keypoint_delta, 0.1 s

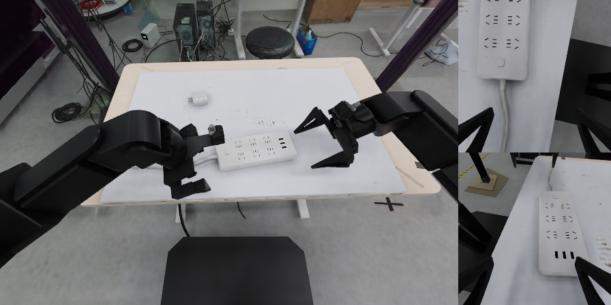R 189 388 236, -82 54 -18, -22 0 98, 99. L -64 387 179, 43 90 10, 22 0 -98, 99. Base. Camera 469, 0 87 50, 100 0 0

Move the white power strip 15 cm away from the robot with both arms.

R500500500500500500499500500 L500500500 B511500499
